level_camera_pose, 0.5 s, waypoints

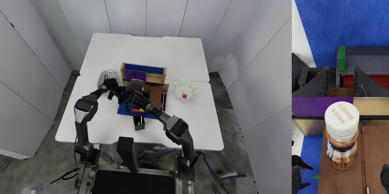R -23 818 536, 5 75 65, 99 2 -11, 97. L -117 959 555, 42 91 -6, 14 1 99, 30. Camera 1065, 2 85 52, 100 -3 0
R494704384505575565599502489097 L471740389542591494514501599030

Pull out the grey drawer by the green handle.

R495717395508561579599500490098 L476750388542591494513500599030
